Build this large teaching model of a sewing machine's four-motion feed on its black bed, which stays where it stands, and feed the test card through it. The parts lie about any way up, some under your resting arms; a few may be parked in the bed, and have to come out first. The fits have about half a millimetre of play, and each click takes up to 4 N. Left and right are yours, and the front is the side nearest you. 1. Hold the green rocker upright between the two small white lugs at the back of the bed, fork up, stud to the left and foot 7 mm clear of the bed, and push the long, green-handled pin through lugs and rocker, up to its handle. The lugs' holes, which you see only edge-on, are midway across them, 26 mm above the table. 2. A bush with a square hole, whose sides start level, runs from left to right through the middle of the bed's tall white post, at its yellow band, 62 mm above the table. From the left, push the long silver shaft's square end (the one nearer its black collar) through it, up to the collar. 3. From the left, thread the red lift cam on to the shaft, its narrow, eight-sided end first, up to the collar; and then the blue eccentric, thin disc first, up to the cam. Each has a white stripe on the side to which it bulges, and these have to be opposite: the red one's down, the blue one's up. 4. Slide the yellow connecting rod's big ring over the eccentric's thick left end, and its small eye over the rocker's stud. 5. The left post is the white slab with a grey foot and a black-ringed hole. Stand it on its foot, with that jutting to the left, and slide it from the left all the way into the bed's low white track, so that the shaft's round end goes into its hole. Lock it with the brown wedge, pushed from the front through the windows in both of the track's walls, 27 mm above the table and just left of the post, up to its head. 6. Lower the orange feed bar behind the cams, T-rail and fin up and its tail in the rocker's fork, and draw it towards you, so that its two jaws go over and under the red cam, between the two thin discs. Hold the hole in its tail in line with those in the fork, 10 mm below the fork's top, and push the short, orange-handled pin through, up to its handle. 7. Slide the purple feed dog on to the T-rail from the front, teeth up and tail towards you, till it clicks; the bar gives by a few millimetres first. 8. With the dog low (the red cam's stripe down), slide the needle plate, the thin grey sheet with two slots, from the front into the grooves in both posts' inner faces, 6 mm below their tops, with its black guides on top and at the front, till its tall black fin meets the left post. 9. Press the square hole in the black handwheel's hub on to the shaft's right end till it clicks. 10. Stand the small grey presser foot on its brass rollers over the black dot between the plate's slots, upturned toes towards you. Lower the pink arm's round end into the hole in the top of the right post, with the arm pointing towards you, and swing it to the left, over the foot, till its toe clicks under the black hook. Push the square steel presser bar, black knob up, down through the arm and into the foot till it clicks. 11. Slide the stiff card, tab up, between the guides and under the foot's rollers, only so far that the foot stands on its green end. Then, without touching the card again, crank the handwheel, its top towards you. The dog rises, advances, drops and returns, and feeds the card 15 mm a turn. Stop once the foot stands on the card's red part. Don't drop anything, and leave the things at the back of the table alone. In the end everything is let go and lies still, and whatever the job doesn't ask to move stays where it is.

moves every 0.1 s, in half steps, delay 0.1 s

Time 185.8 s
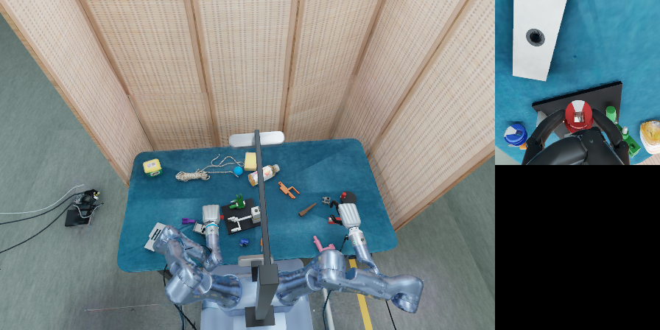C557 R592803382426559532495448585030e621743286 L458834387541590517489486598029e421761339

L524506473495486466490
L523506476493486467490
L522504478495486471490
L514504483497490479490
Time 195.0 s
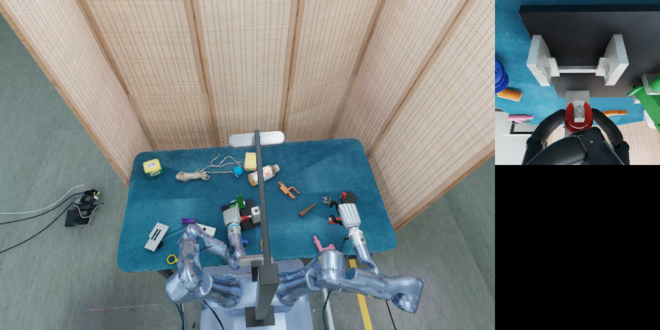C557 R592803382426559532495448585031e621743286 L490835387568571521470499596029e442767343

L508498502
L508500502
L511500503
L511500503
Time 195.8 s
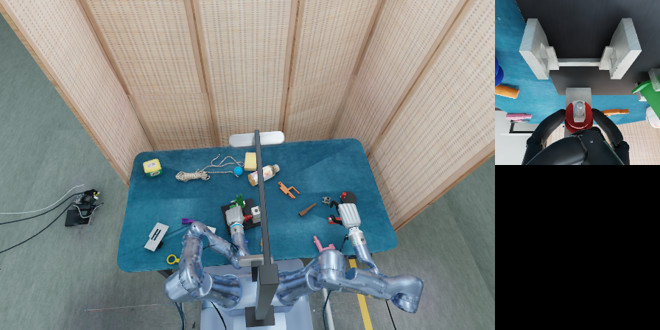C557 R592803382426559532495448585031e621743286 L493835387567571521470499596029e447765345

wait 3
L503500501
L505500502
L507500501
L507500501
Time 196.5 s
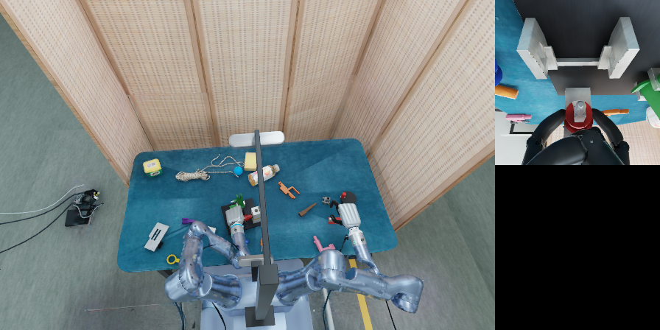C557 R592803382426559532495448585031e621743286 L493835388567571522471499596029e448764345

L507500501e516490507
L509500500e517488509
L500500500500500500490
hold
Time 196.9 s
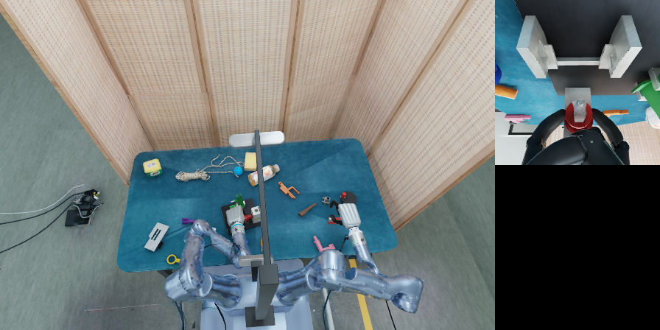C557 R592803382426559532495448585031e621743286 L493835388567571522470499595029e449763346

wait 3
L503500501
L505500502
L505500502
L505500502
L504500500
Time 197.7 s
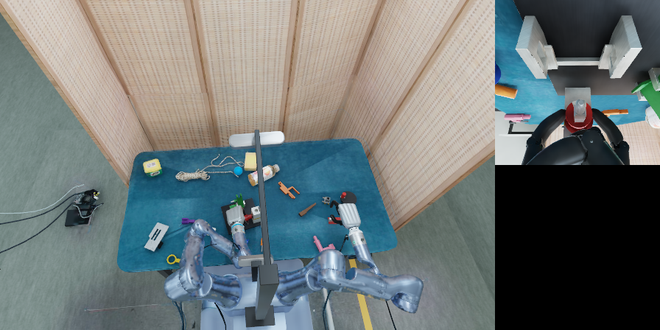C557 R592803382426559532495448585031e621743286 L493835388567571522470499595029e449763346

L504500500
L504500500
L504500500
L504500500
L504498500
L504498500
L504500500
L503500501
L502498499
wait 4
L502500499500500500524
L502500499500500500524
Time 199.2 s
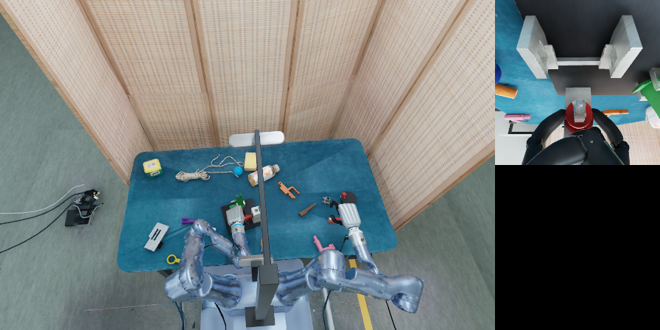C557 R592803382426559532495448585031e621743286 L493835388567571522470499595029e449763346

L502500499500500500518
L499502498498500501505
hold
hold
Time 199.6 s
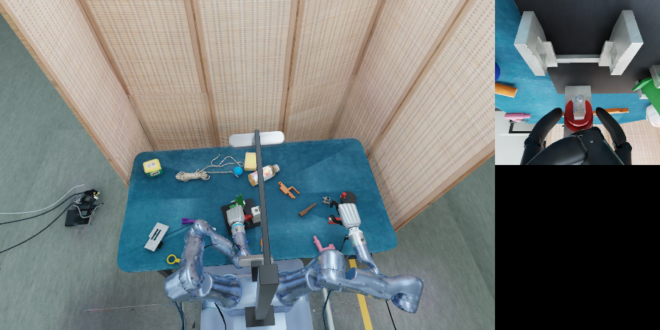C557 R592803382426559532495448585031e621743286 L494835388568570522470499595041e449763346

hold
hold
hold
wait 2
R473510492498490497521 L488488495
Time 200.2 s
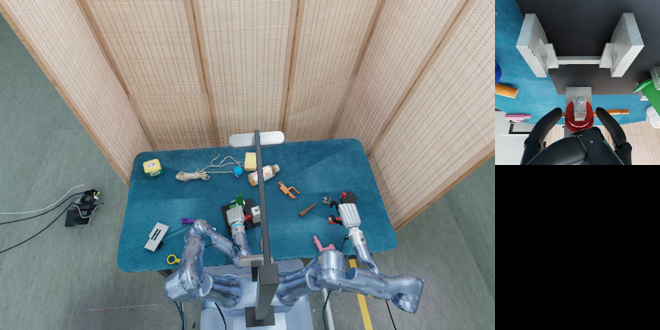C557 R592803382426559532495448585031e622743286 L494835388567571522470499595041e448763346

R444518485495482496521 L476474493
R431522483495476496512 L467470493
R432522485495476496500 L457468492504500503500
R432522485494476494500 L447466491506500503500
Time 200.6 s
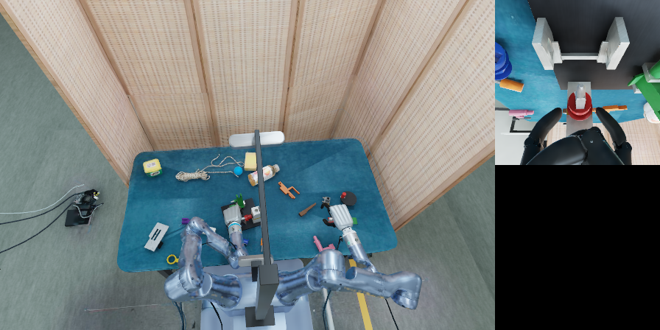C557 R581806380424562521483451585047e622743289 L490830386567571521471499596041e445761348

R431522483493476495500 L441464492507498505500
R431522483494476497500 L438468491508500507500
R431522483495476496500 L432474492511502508500
R431522483495476496500 L429476491513502507500
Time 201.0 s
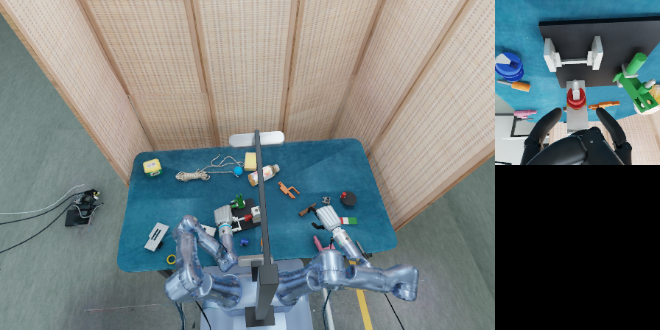C557 R568810377424565506468455583047e623744295 L478824384565572524471494596041e438757348

R431522483495476496500 L429476491513500507500
R429522484494476494500 L429476491514500508500
R429522482493478495500 L430478493512502509500
R430522482494478497500 L432478492511502508500
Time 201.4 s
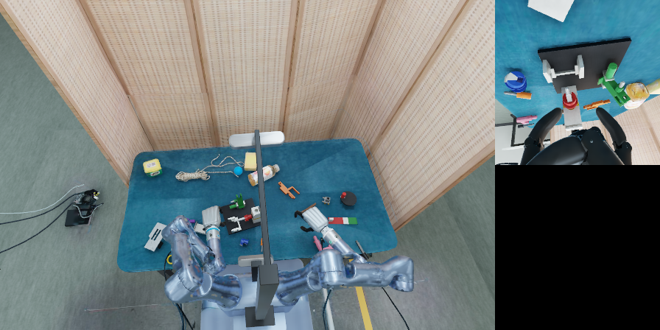C557 R552815373427568489451460577047e622746303 L463819382561573530473483595041e429756346

R430522482494476497500 L429476491513500507500e441498471
R431522483495476496500 L431476490514502508500e435500465
R431522483495476496500 L429476491513500507500
R430522482495476496500 L429476491513500507500
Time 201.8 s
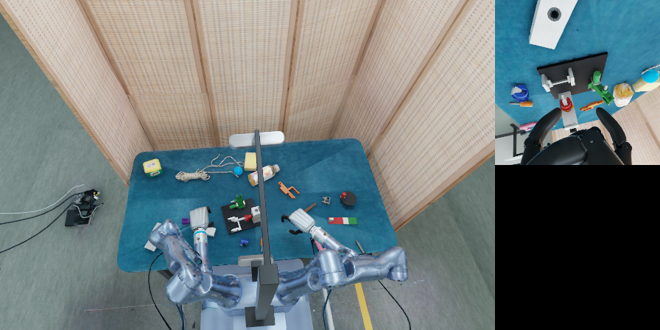C557 R541819370431569477440464571047e621748310 L451815380558573536475474593041e420754342

R431522483495476496500 L431476490512502509500e439486461
R433524482494476494500 L431476490512502509500e434484452
R431524483493476495500 L430476489513502507500
R432522485493476495500 L430478489513502507500
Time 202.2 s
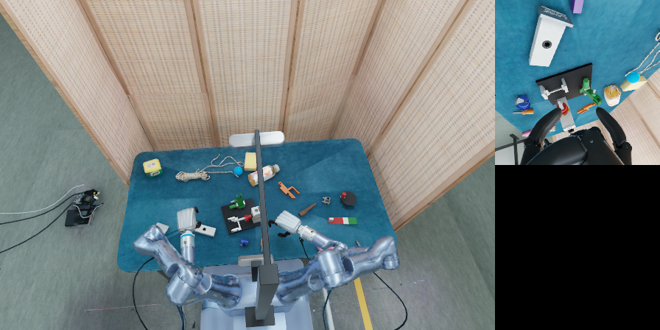C557 R525824367440570461426469560047e616751322 L435810378554573542478464591041e408751334

R434522484495476496500 L431478490511502508500
R433522482495476496500 L431476490512502509500e446474443
R433524482494478494500 L431476490512502509500e444474433
R431522483495478496500 L430478489513500507500
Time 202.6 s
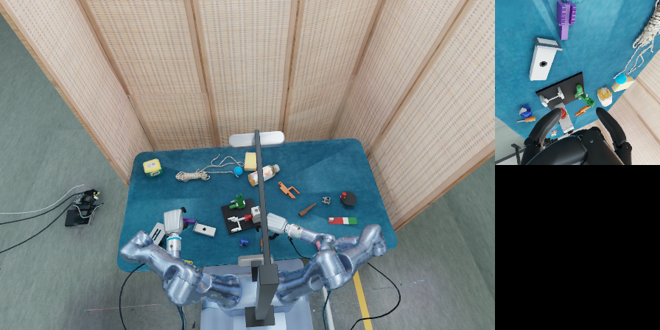C557 R512828364450570450416474548047e609754334 L421805376551572547482455588041e399746326

R433524482494476497500 L431478490513502507500
R438520484495478496500 L437480489511502508500e469478449
R457512489498484497500 L459488493506500506500e473484451
R472516495498490497500 L468490492505500504500
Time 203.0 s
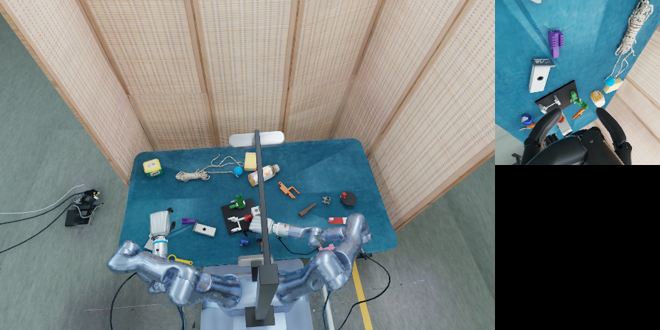C557 R501832361458569442410477537047e600756343 L410802375548570552484449584041e394742318

R479522500499492498500 L469490494506502503500
R477520496499494498500 L468490495505502504500
R482516496500494500500 L474492494505502504500e489490467
R486514499 L479494496e487494464
